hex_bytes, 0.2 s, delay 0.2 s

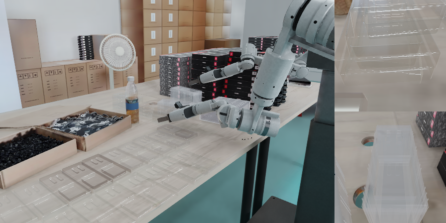R 160 312 1480, -64 39 66, 72 0 69, 94. L 1 439 1269, -68 40 62, 67 -1 74, 94. Camera 478, 0 31 95, 100 0 0

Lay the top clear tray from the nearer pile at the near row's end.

80080080080080080001488281280181580F7E0001
